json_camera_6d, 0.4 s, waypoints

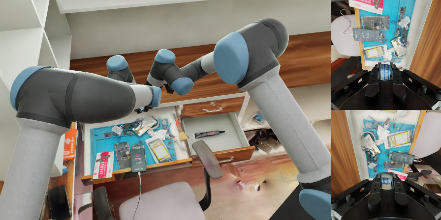R -92 -18 1272, -33 67 66, 26 74 -62, 25. L -127 -10 1267, 20 59 78, -27 -74 62, 24. Camera 1431, 0 -64 -77
{"right": {"position": [-0.092, -0.018, 1.272], "rotation": [0.908, 0.030, 0.417, 0.261, 0.739, -0.621], "gripper": 0.025}, "left": {"position": [-0.127, -0.010, 1.267], "rotation": [-0.942, 0.335, -0.005, -0.265, -0.738, 0.621], "gripper": 0.024}}

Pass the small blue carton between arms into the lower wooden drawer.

{"right": {"position": [-0.092, -0.018, 1.272], "rotation": [0.908, 0.030, 0.417, 0.261, 0.739, -0.621], "gripper": 0.000}, "left": {"position": [-0.127, -0.010, 1.267], "rotation": [-0.942, 0.336, -0.005, -0.266, -0.737, 0.621], "gripper": 0.042}}
